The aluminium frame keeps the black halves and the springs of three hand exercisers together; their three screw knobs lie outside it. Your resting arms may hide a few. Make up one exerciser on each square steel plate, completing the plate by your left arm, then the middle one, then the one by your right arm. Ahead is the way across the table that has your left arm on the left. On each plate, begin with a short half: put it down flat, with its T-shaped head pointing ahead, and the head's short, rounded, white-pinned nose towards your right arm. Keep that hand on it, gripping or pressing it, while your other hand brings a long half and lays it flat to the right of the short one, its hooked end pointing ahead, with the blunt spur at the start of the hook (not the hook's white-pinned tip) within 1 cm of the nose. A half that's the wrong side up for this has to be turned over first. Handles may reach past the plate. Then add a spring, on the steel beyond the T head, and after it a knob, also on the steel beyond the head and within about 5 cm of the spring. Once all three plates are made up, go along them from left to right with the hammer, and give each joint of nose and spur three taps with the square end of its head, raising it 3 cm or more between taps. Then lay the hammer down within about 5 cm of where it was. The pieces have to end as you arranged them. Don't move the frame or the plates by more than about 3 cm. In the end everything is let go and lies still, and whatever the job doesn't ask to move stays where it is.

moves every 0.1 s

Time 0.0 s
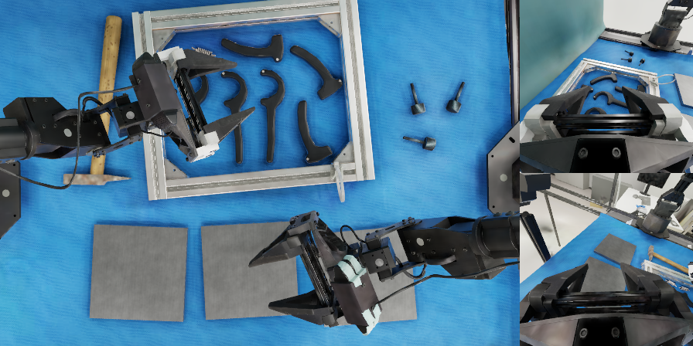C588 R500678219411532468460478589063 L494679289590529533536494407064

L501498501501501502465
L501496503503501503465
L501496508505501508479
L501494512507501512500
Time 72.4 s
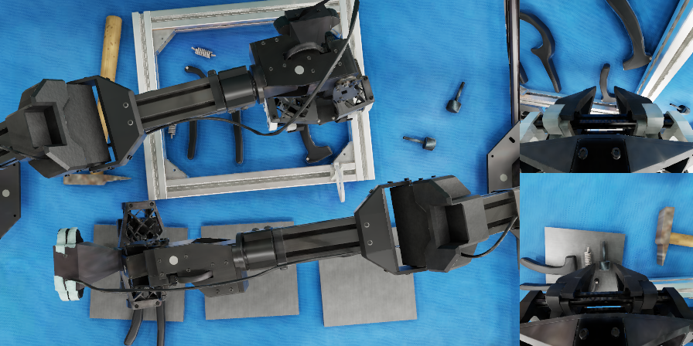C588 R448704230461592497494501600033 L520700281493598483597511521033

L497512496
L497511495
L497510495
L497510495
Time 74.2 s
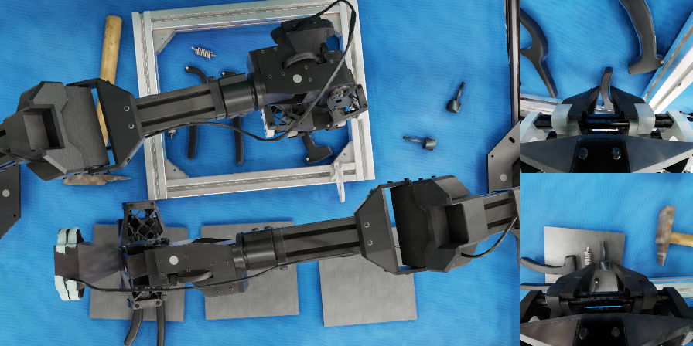C588 R448704230461592497494501600033 L519706279492598482597511520017

L500500501500500500482
L500500502500500500485
L500500502500500500485
L500500502500500500485
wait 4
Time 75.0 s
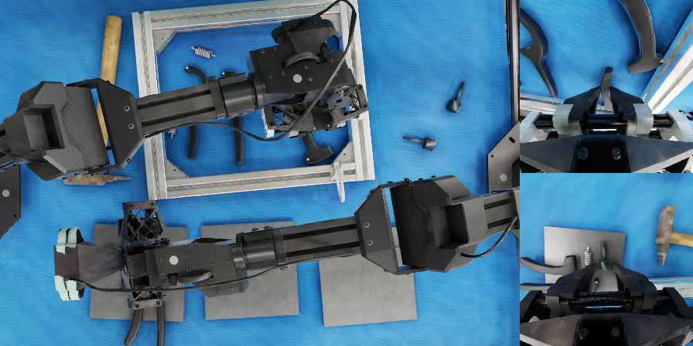C588 R448704230461592497494501600033 L519705279492598482597511520016

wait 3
R502490500 L500494502
R504480500500500502500 L500487505500500499490
R506464500 L499474509
R506451499 L497461513500501498490
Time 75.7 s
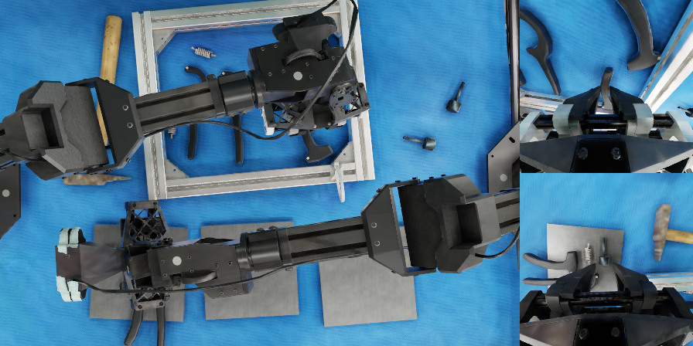C588 R450700230461592497494501600033 L519701280492598482598512519016

R508444499 L498455511501507496490
R512445498 L498457508501512495490
R517454496500500501507 L497473502501517495490
R522464495500500501507 L496486500500520495490
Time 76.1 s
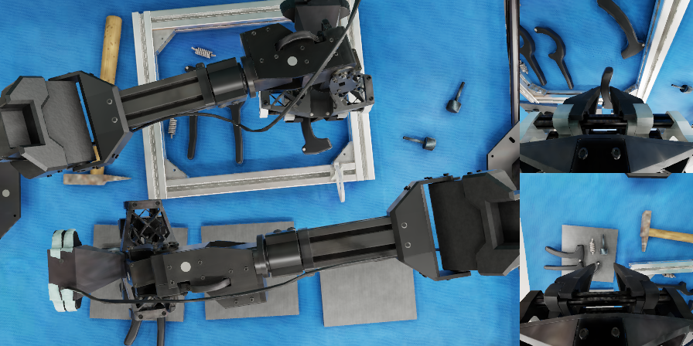C588 R455685231461592497494501600038 L518690282494598483600506502016

R528479492 L495494498500521495490
R532487489 L494498497501521495490
R537494489 L493499496501521495490
R540495489500499501500 L493498494501521495490
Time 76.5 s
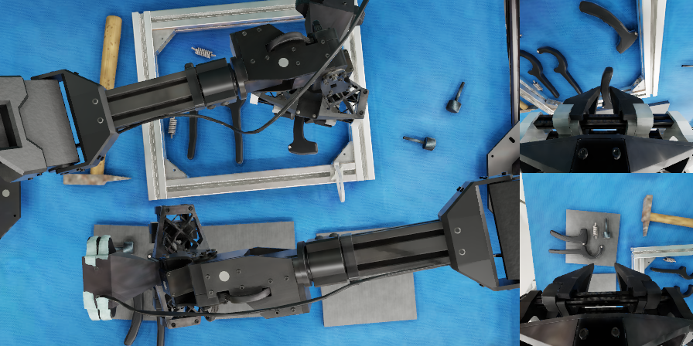C588 R464682229461592497494501600040 L516689281496599485598501478016

R528496492 L495499493501514497490
R528497493 L496498493501513497490
R533499493 L494499493501516497490
R531499493 L494499493501514497490
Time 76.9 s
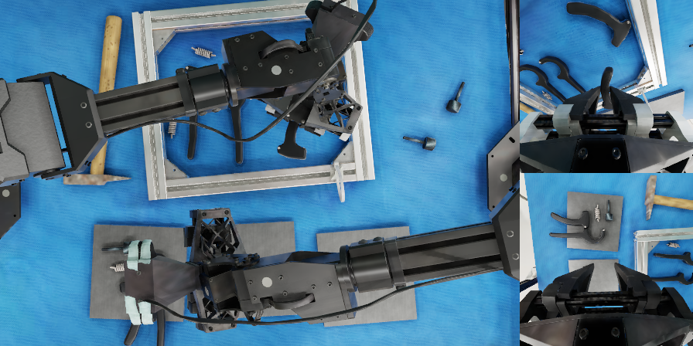C588 R477682228461592497494501600040 L515689280497599487590497457016

R533499490500499500500 L494499493501514497490
R537501490 L493500492501515497490
R536500492 L493500493501514497490
R537501492499501499500 L492500492501515497490
